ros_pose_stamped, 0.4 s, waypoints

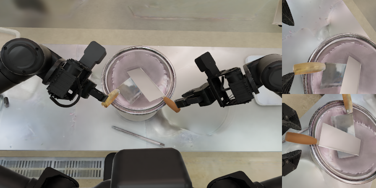R 342 -152 387, 12 45 -89, 60 -75 -30, 46. L 375 193 419, 29 -2 -96, -54 -83 -15, 95. Camera 130 21 1055, 33 -2 -94, 1 -100 3
right_pose: {position: {x: 0.3420, y: -0.1517, z: 0.3870}, orientation: {x: -0.926, y: -0.294, z: -0.128, w: 0.200}}
right_gripper: {position: 0.0460}
left_pose: {position: {x: 0.3748, y: 0.1926, z: 0.4186}, orientation: {x: -0.946, y: 0.288, z: -0.142, w: 0.035}}
left_gripper: {position: 0.0946}

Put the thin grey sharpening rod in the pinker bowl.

right_pose: {position: {x: 0.3327, y: -0.1398, z: 0.4072}, orientation: {x: -0.911, y: -0.332, z: -0.145, w: 0.195}}
right_gripper: {position: 0.0468}
left_pose: {position: {x: 0.3748, y: 0.1925, z: 0.4186}, orientation: {x: -0.947, y: 0.288, z: -0.142, w: 0.035}}
